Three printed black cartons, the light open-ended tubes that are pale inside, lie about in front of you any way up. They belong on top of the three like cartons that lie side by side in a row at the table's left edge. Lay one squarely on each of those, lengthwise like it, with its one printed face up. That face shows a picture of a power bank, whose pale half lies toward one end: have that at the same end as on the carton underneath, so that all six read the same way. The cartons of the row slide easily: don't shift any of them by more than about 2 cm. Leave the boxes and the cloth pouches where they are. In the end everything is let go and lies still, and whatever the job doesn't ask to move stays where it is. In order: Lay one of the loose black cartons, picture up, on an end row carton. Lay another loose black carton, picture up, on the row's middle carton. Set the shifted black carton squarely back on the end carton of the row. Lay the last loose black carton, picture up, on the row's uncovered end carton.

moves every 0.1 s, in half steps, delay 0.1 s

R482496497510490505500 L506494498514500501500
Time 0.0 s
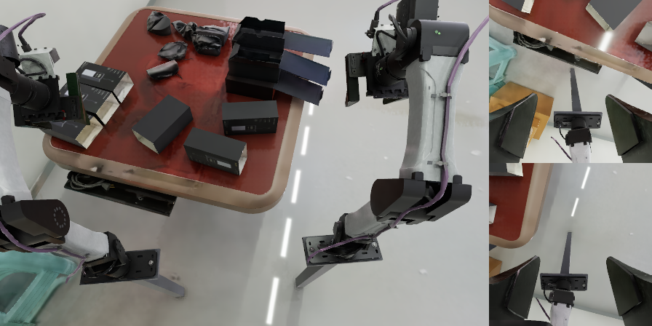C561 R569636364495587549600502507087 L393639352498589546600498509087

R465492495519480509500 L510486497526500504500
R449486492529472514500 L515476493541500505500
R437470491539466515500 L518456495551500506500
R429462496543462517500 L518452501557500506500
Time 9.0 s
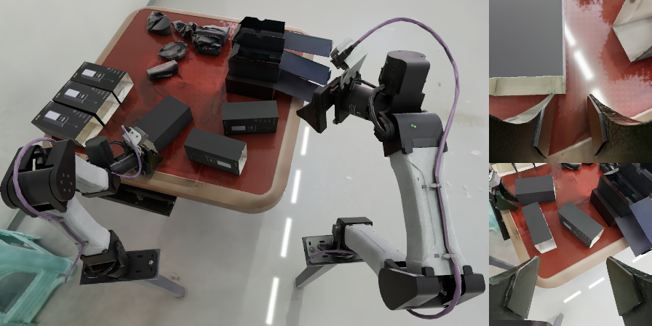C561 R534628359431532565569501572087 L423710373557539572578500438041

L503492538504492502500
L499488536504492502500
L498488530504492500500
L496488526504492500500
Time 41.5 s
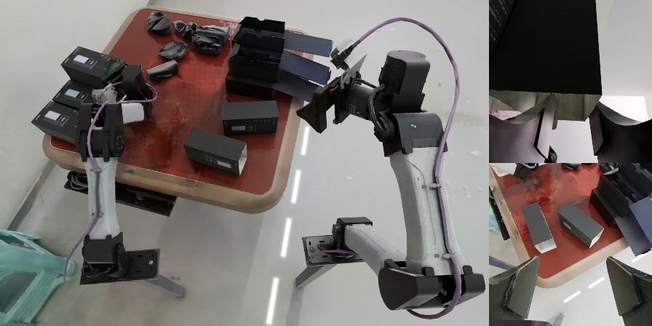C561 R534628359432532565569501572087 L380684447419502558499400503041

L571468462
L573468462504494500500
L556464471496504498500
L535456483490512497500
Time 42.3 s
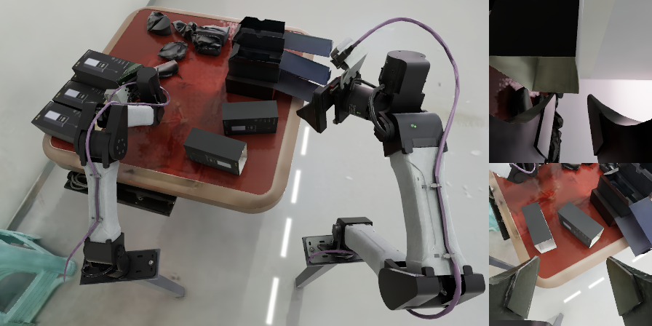C561 R534628359432532565569501572087 L398682441428510569499401512041

L531528487459536487500
L533532481457536485500
L534530473457534485500
L534530467457534483500
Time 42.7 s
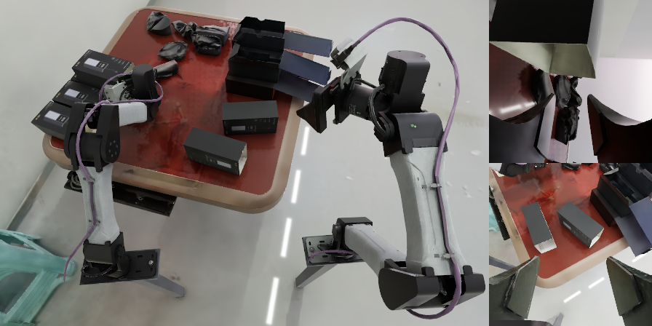C561 R534628359432532565569501572087 L403687441443528577497405532041

L533532459457532483500
L532532453457532483500
L532534443455530484500
L531532439454530482500
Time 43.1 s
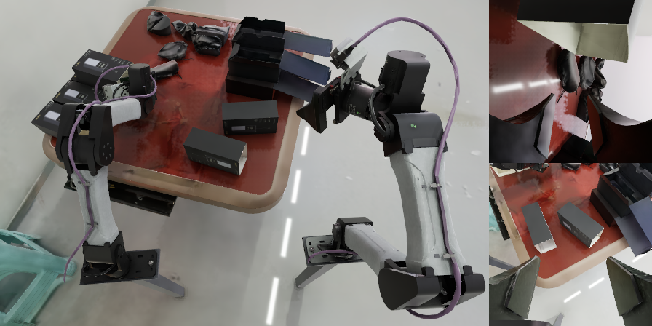C561 R534628359432532565569501572087 L409694436459548578497414551041

L531528433454528482500
L532526429453528484500
L532520423455528484500
L534512421455530484500
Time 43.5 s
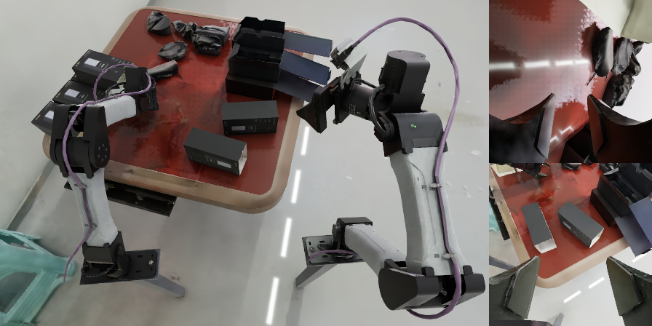C561 R534628359432532565569501572087 L414702428474568569497428569041

L532500421457530483500
L532494421459530483500
L532486421460532481500
L534480417460532481500
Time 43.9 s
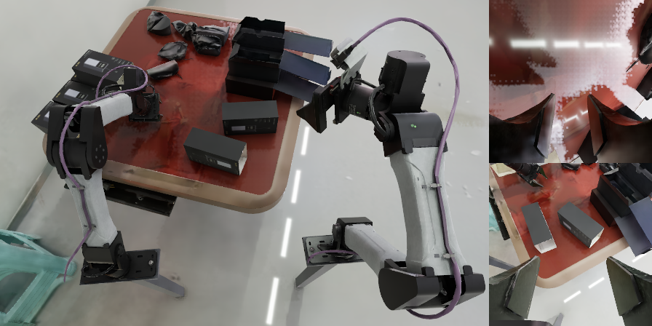C561 R534628359432532565569501572087 L419708416489584554501446584041

L533476415460532479500
L533472411460532477500
L535468409460532477500
L535466405460532475500
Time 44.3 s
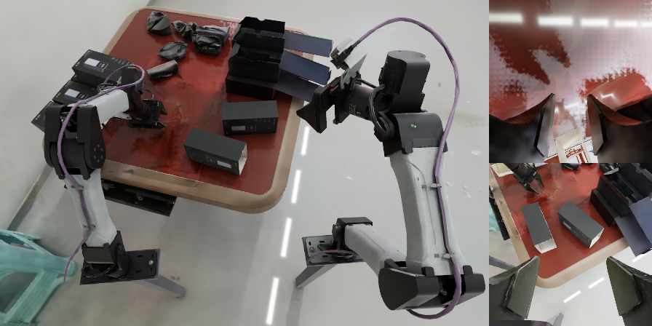C561 R534628359432532565569501572087 L424710405505593537508463592041

L534462403460532473500
L534464399460532471500
L534462399459532469500
L534462401459532467500
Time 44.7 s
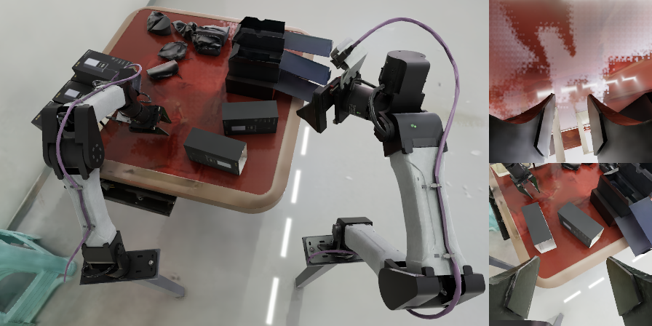C561 R534628359432532565569501572087 L429707394521596519518477596041

L526466422468524474500
L524470426468522476500
L522476428468520476500
L523478430468518476500
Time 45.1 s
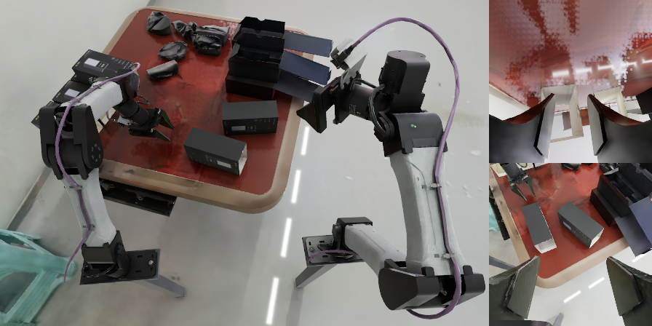C561 R534628359432532565569501572087 L433703386533594506526485595041

L515484441470514480500
L514486445472512482500
L512486451477510486500
L512484453479508486500
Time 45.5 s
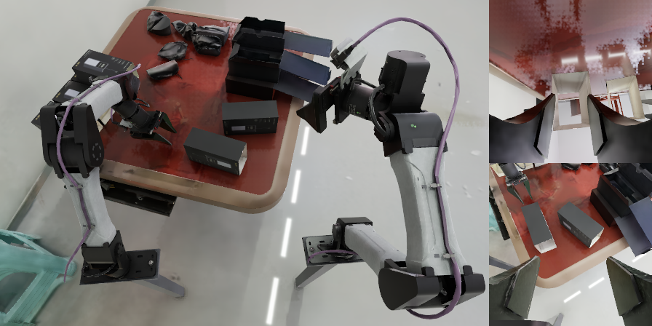C561 R534628359432532565569501572087 L436701381540592497532489594041

L510486455479508488500
L510486455479508488500
L510486455479508488500
L510486455479508488500
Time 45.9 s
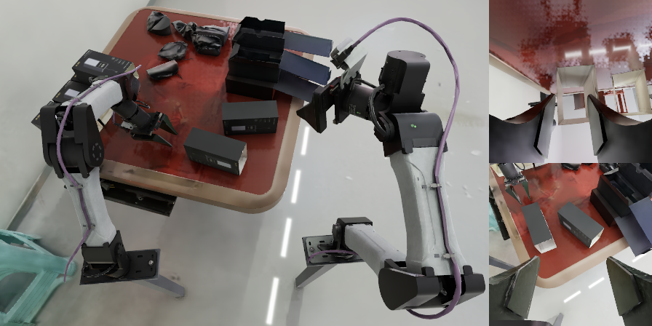C561 R534628359432532565569501572087 L437700379543590494534490594041

L509488459479506490500
L507490463481504491500
L505492467481502493500
L504494470482502495500
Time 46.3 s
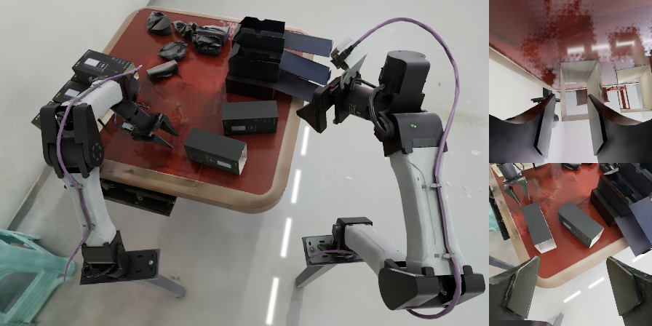C561 R534628359432532565569501572087 L438699377546589492535491593041

L504494470482502495500
L504494470482502495500
L502494474486502495500
L500494480488502497500
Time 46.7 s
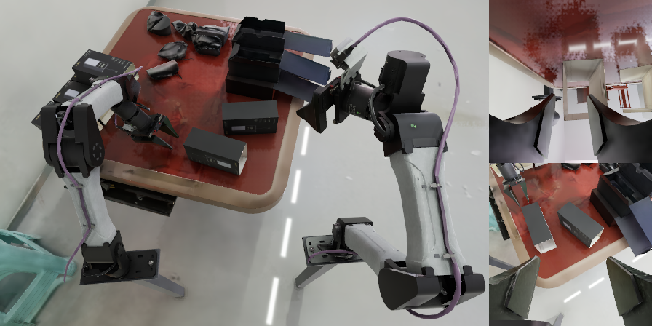C561 R534628359432532565569501572087 L438699375546588488536494593041

L501494486492500499500
L499496492
L498498496
hold
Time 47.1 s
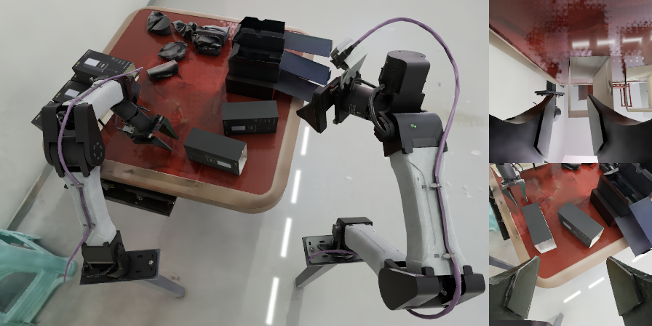C561 R534628359432532565569501572087 L439699373547587484536497593041

hold
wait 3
L514526497
L523548492
L527556490502498498500
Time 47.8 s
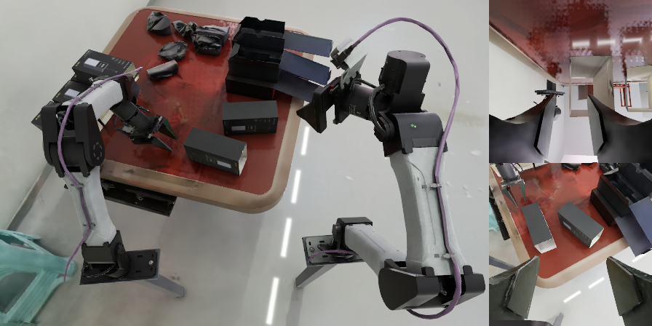C561 R534628359432532565569501572087 L438699373547587484536498593041

L537552487
L546542492
L542530497
L540518499506498500500
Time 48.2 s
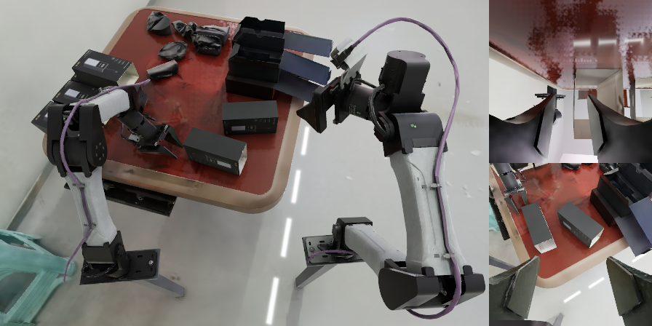C561 R534628359432532565569501572087 L442706370548586482536499593041

L534510499506496500500
L532506497504496500500
L530502496
L528498498506498500500
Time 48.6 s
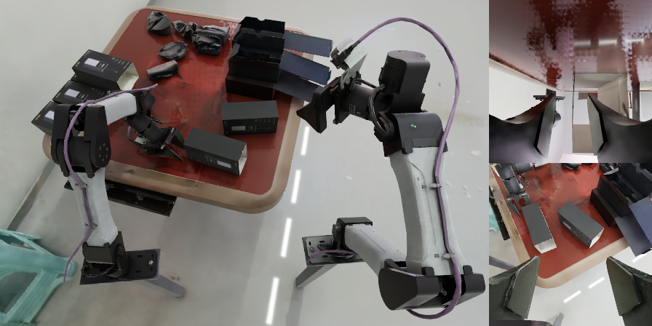C561 R534628359432532565569501572087 L446708369548586482536500593041

L526496498506498500500
L526494496506498500500
L526492498508498499500
L522492498508498499500
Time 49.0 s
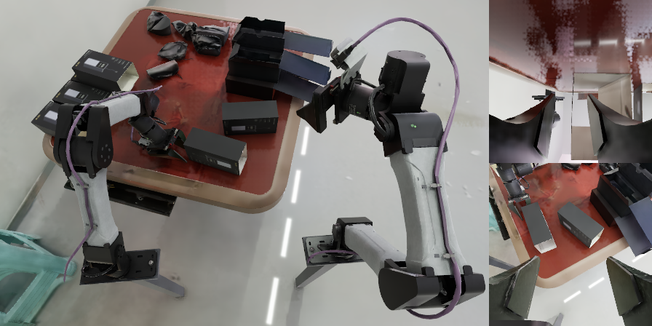C561 R534628359432532565569501572087 L449709368548586481536501593041

L516490501508498499500
L512486503510498497500
L510486503510498497500
L510486503510498497500
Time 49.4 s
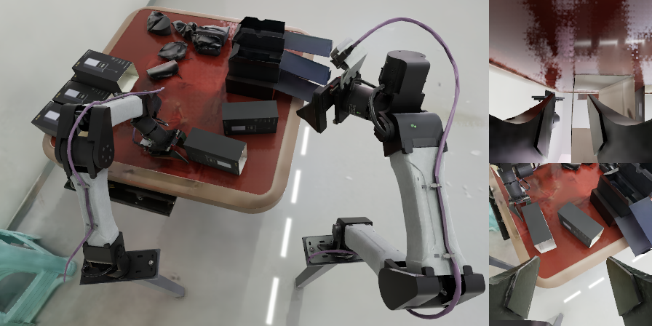C561 R534628359432532565569501572087 L450710367548586481535501593041

L510486505510498499500
L510484505508500499500
L508486505508500499500
L504494504
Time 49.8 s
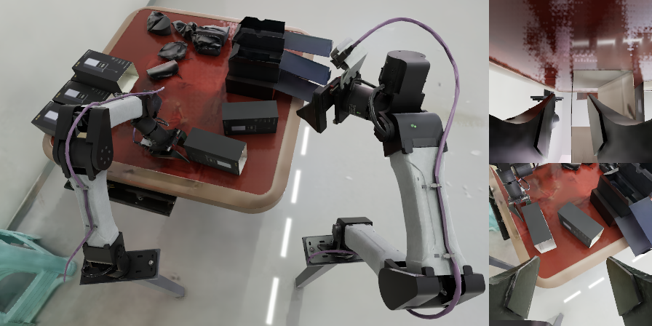C561 R534628359432532565569501572087 L451708368548586484535498594041

hold
hold
hold
L498504498
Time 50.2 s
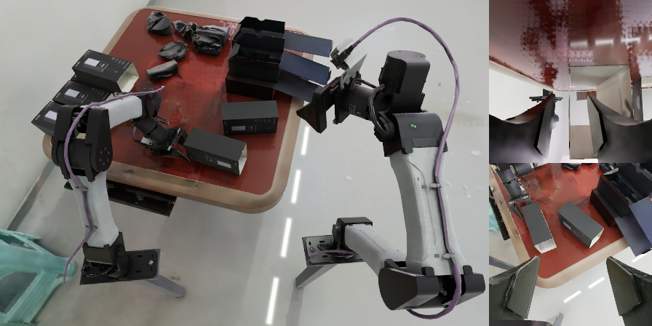C561 R534628359432532565569501572087 L451707368548586486535496594041

L498504498
L498502498
L498502498
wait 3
R487514513496494494500 L500502498498500500460
R474530526491488489500 L500502498498500500460
R461544541488480481500 L500502498498500500481
R456552554488478477500
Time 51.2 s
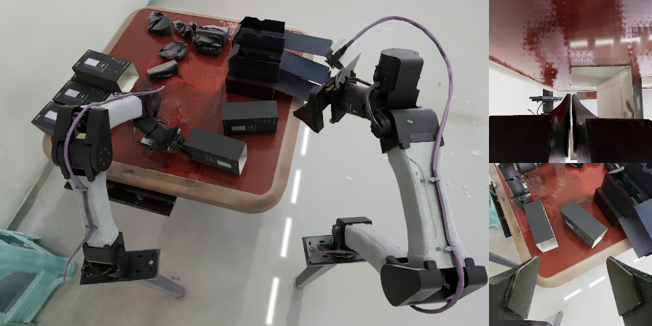C561 R531631361429535561566502575087 L451707368548586486535496594001

R464544547492480477500
R465544545494478476500
R463536543498476476500
R463536543498476476500
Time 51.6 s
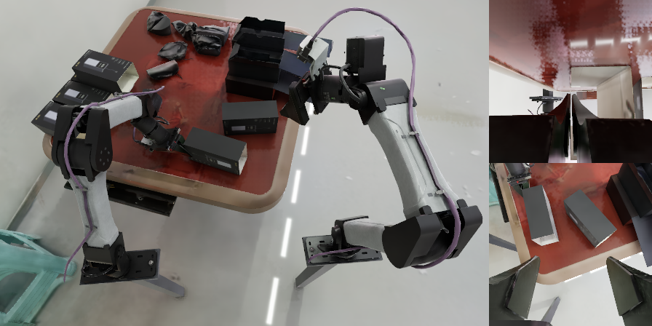C561 R524640370427548549556502583087 L451707368548586486535496594001

R459548543496474476500 L500488498
R461552541494472476500 L500472498
R461550541496472476500 L500462498
R459554541496470476500 L494436500502500500499
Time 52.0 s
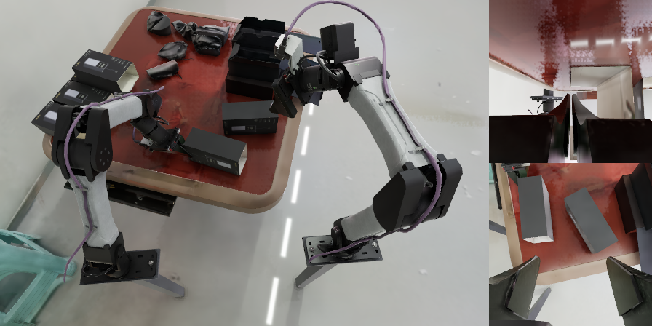C561 R517648379426556537544499590087 L451707367548586484535498594002

R459556537496470476500 L490412505506502502499
R459558535496470478500 L489396507508502501499
R459564533494468478500 L481388508516506505499
R460568531494468476500 L470392506521510508499
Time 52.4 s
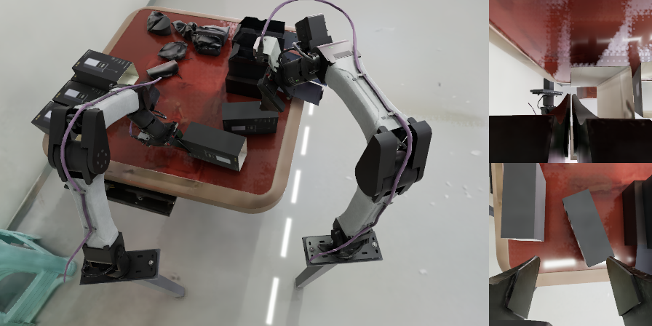C561 R509656387427564526530497595087 L451698368548586485535497594002

R460568529496468476500 L460398505523512514499
R464572525496466476500 L455416512528514518499
R464576523496466476500 L453430514530516522499
R468576521496466478500 L453444514530516524499
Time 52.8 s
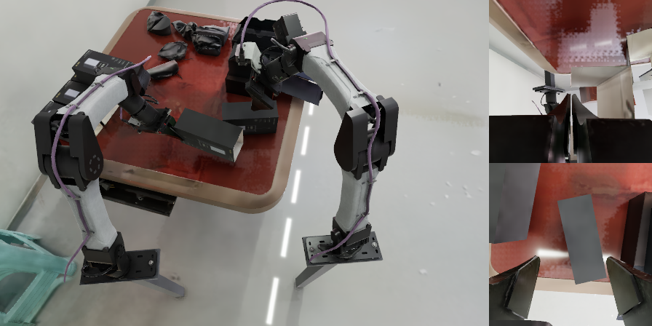C561 R502665395430570515515494599087 L448685370545589493539488591002

R470582520494470480500 L450452522534518525499
R474584520494472480500 L444452529540520529499
R483568511493480485500 L450458528536516525499
R492546497493486489500 L447458534540518529499
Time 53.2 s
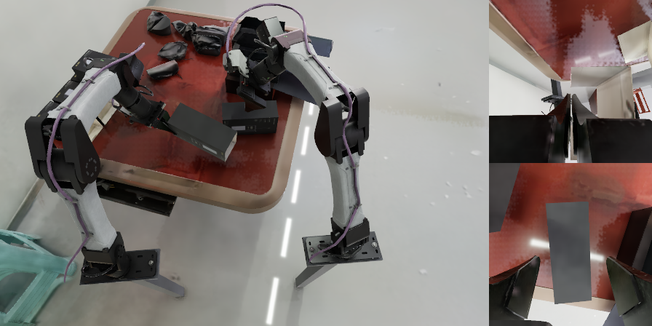C561 R496676402434575507501492600087 L443680373537593501548480586002

R501524484491492491500 L443456545545518531499
R503512482493494493500 L436454555551520534499
R501512484494496494500 L431450566555522538499
R501518482492496495500 L429448572559522539499
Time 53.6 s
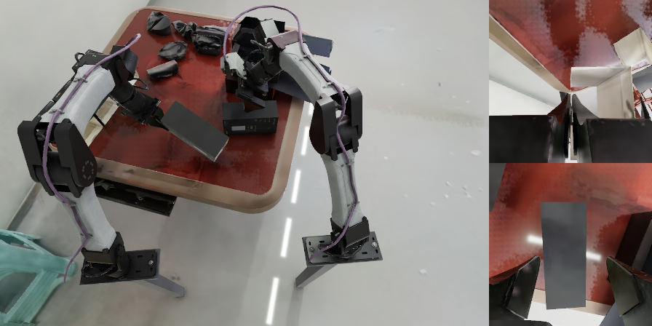C561 R495678403435576505497491600087 L437677375527596510557476578002

R501518482492498495500 L428446576559524541499
R501518484492498495500 L426444578560522543499
R501516488494498496500 L424440580560522545499
R501514492494500496500 L422436582560522547499
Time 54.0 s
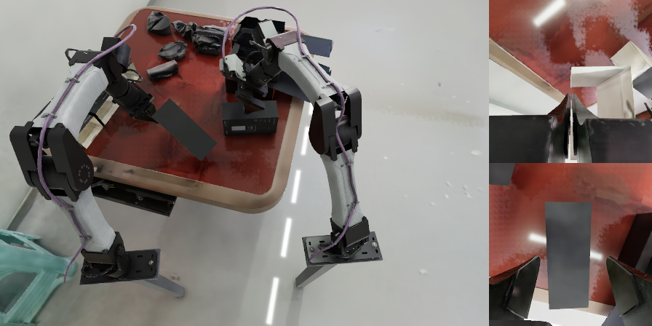C561 R495679402436577503496493600087 L430674381515596525570472565002

R502508498 L420432583560520549499
L435440569549514538499
L437440563545512537499
R498494502 L440446557541510537499
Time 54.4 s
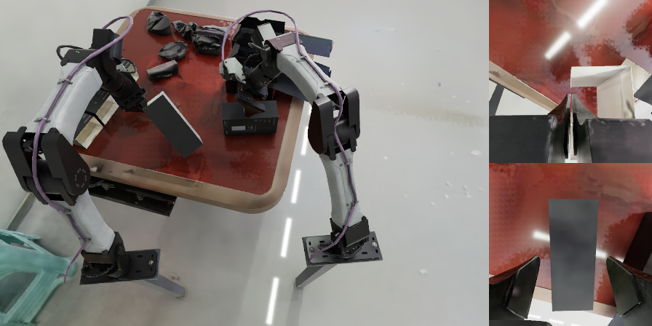C561 R496681401438578501495496600087 L423670388504591541581473552002

R498492502 L440446555541510537499
R498494502 L449450546534506529499
R498494502 L453450544532504528499
R500496502 L455452542532502526499
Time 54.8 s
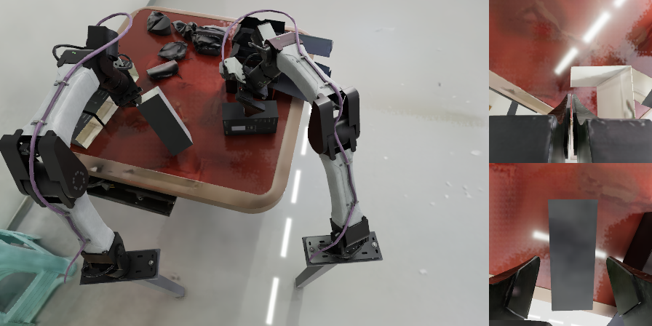C561 R496681401438578501495495600087 L418668391498587549587478544002

R500496500 L455452540532502524499
R500496500 L457450538530502524499
R500496500 L457448540530500524499
L459448539530500524499
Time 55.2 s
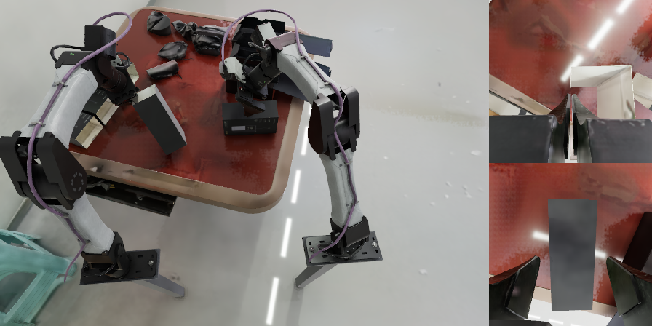C561 R496681401438578501495495600087 L415667393494585553590481540002

L459448537530500522499
L464450533528498518499
L468452531525496516499
L472456528523496512499
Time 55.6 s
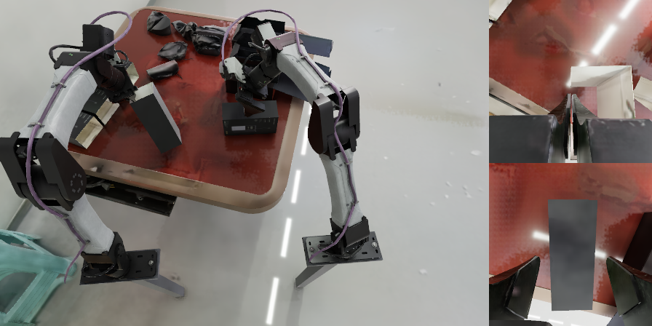C561 R496681401438578501495495600087 L413666395492582556592484537002

L474458526523494512499
L476458526523494510499
L476458526523494510499
L478460524521496508499
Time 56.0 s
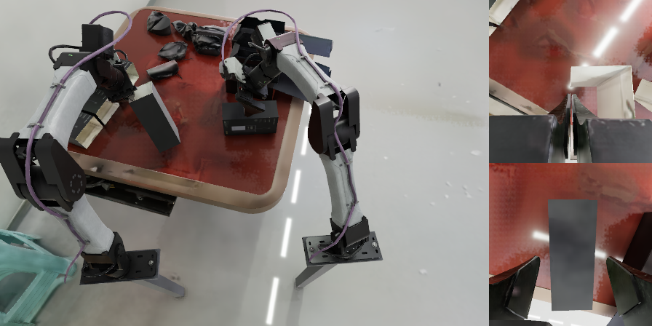C561 R496681401438578501495495600087 L412665395490581558592485536002

L483470519515496507499
L491486513508498503499
L499496508
L502500506
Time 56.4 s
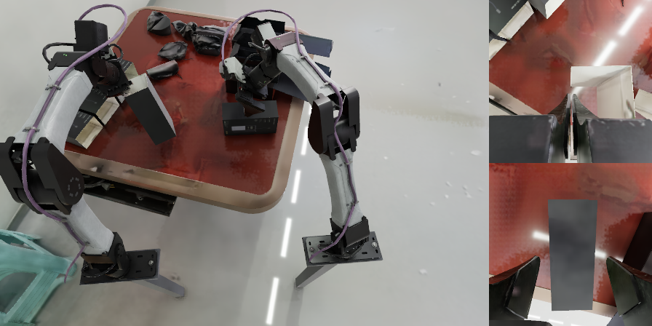C561 R496681401438578501495495600087 L410660398486576564592486537002

hold
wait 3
L485490509507506513499
L465478519514510527499
L450468524519514539499
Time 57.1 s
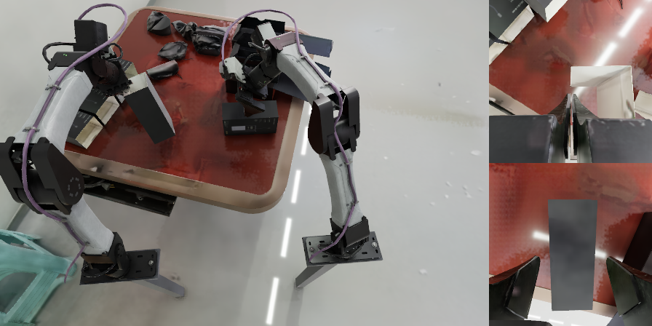C561 R496681401438578501496495600087 L409659399485574565593488535002

L442462523522516546499
L437454519522518550499
L439448519524518552499
L441446519522518554499
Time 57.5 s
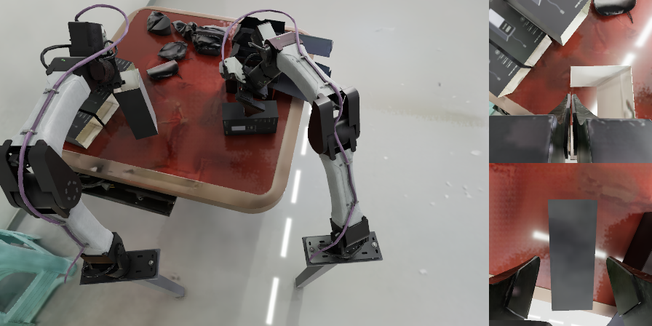C561 R496681401438578501496495600087 L401656402477565573596504527002

L443448519520518555499
L445450516518518555499
L447452514518518555499
L449452512517518557499
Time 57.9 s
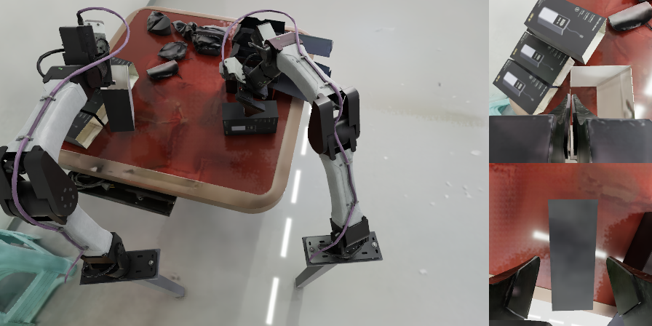C561 R496681401438578501496496600087 L394652404470552580595527518002

L453450512517518557499
L457450511515520557499
L461452509515520557499
L465454509515520557499
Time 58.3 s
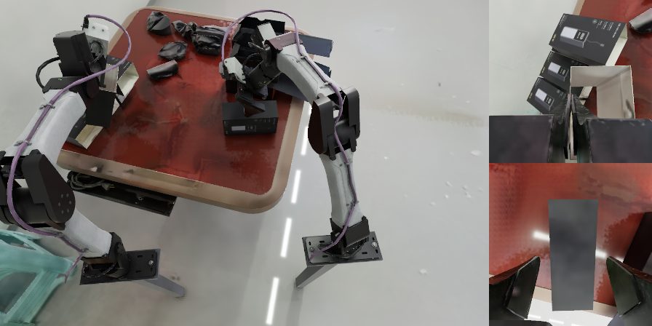C561 R496681401438578501496496600087 L387649405466540585586550511002

L471458508513522557499
L477460510513522557499
L481462512512524555499
L485466513512526555499
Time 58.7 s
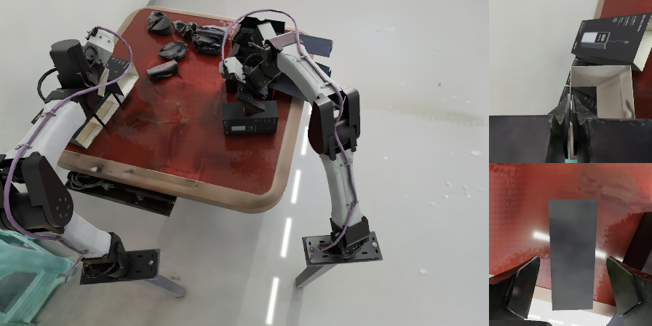C561 R496681401438578501496495600087 L380647406463529588570571505002

L489466515512528555499
L493472517513528557499
L499476518513528557499
L502486522513530557499
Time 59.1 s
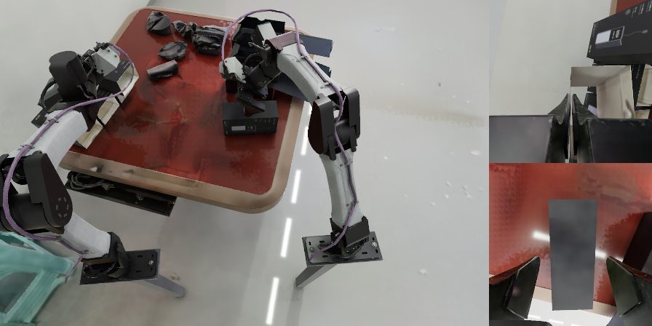C561 R496681401438578501496495600087 L377647406466520592550587500002

L502496524511530557499
L501520532511528557499
L503544538507528558499
L501566544506526550499
